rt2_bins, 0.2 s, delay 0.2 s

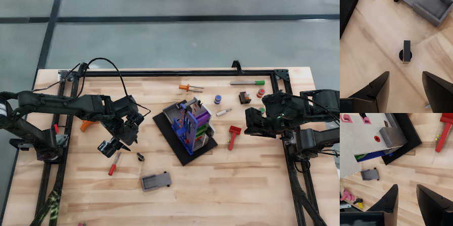R 9 -236 219, 2 58 -82, -3 -82 -58, 19. L 19 161 77, -29 -39 -87, -78 62 -2, 34. Camera -310 11 1041, 43 1 -90, 0 -100 -1

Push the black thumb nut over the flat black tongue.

0 128 128 128 128 128 128 193 126 128 125 128 129 127 148
